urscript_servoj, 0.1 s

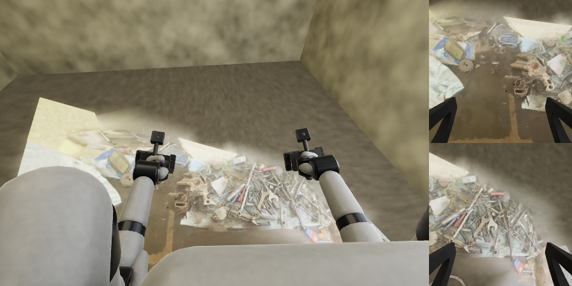R joints 5 14 0 -97 0 41 -1, 593 -274 665, 73 -11 -67, 2 -98 19, 89. L joints 6 14 0 -98 -1 40 0, 592 270 671, 75 12 -65, -3 -98 -21, 89. Torso joints 560. Base. Camera 61 59 1289, 70 -1 -71, -2 -100 -1
servoj([0.0889, 0.2391, -0.0001, -1.6888, 0.0022, 0.7118, -0.0145]) # right
rq_move(2) # right
servoj([0.1081, 0.2364, -0.0079, -1.7181, -0.0176, 0.6998, -0.0047]) # left
rq_move(1) # left
set_torso([0.560])
set_base([0.000, 0.000, 0.0000])

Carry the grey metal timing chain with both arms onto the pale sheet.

rq_move(2) # left
set_base([0.010, 0.001, -0.0037])
